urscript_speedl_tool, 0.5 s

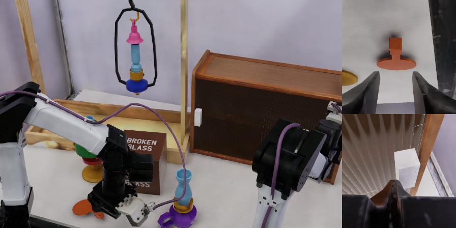R 465 722 911, 54 22 81, 83 1 -55, 0. L -194 818 772, -14 98 11, -56 1 -83, 36. Camera 884, 0 55 83, 100 0 0

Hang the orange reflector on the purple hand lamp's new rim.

speedl(in_tool([0.000, -0.008, -0.034, -0.01, 0.01, 0.00]), a=5) # right
rq_move(255) # right
speedl(in_tool([0.002, -0.001, 0.000, 0.01, 0.01, 0.00]), a=5) # left
rq_move(149) # left
